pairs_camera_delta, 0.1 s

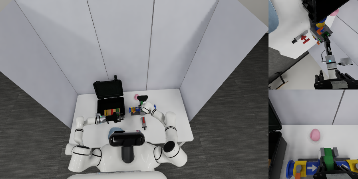R 82 164 1401, -5 6 100, 99 -10 5, 25. L -110 230 1181, 94 -7 33, -7 -100 -2, 43. Camera 1376, -2 -56 -83

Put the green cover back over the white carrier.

R: position x=+1 y=+1 z=+1 rotation rx=-0.3 ry=+0.3 rz=-0.2 grip=+15 | L: position x=+0 y=+0 z=+0 grip=+1
